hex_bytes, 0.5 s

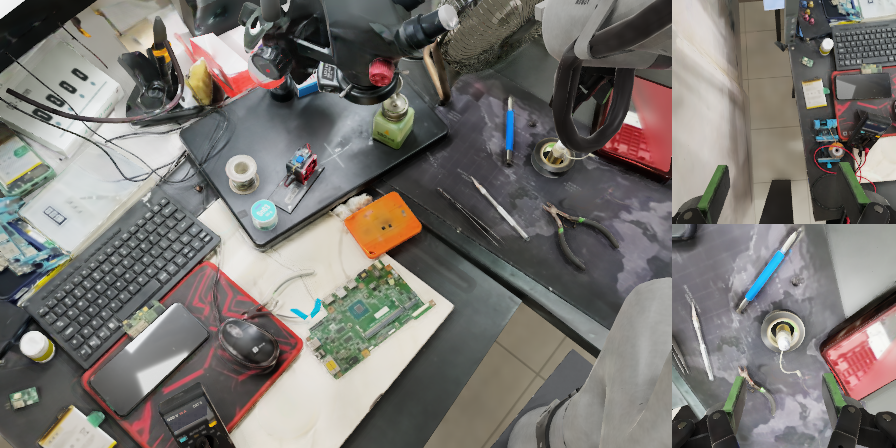R 364 808 601, 1 100 0, 83 -1 56, 70. L -318 571 -25, -36 88 31, 70 3 72, 91. Camera 958, 0 89 45, 100 0 0

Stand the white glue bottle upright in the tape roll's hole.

7F88117F9804808805396800800800800800800000
